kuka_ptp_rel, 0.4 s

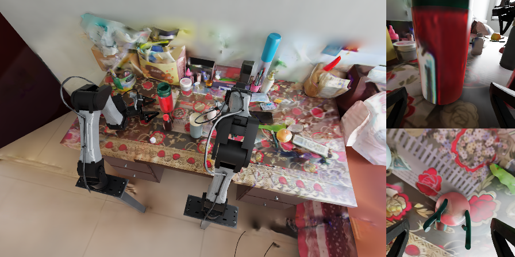R joints -2 106 79 -58 -3 -41, 359 -240 84, 9 5 -99, 63 -77 2, 95. L joints 8 137 47 86 68 0, 427 146 49, 51 -86 -4, -86 -51 9, 97. Camera -123 -194 809, 52 12 -85, 23 -97 0

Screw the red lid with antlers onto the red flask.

R: PTP_REL {A1 -0.12, A2 0.73, A3 -0.18, A4 0.12, A5 0.39, A6 0.06}
R: GRIP(95.2)
L: PTP_REL {A1 0.06, A2 0.03, A3 0.12, A4 -0.39, A5 0.30, A6 0.35}
L: GRIP(97.7)
